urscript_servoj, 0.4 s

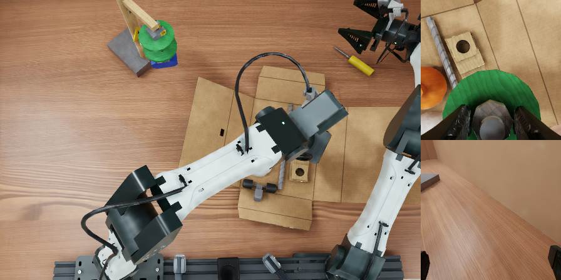R joints -22 152 127 -21 -78 -45, 596 -318 118, 51 85 -12, 86 -52 -1, 94. L joints -59 115 99 -45 0 -27, 270 -175 140, 26 -38 -89, -53 -83 19, 29. Camera 20 2 890, 32 4 -95, -1 -100 -5
servoj([-0.3779, 2.6534, 2.2218, -0.3643, -1.3568, -0.7839]) # right
rq_move(1) # right
servoj([-1.0247, 2.0074, 1.7248, -0.7852, -0.0009, -0.4794]) # left
rq_move(177) # left

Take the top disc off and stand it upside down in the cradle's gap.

servoj([-0.3829, 2.6664, 2.2266, -0.3680, -1.3848, -0.8033]) # right
rq_move(0) # right
servoj([-1.0662, 2.0941, 1.7310, -0.6992, -0.1615, -0.3572]) # left
rq_move(255) # left
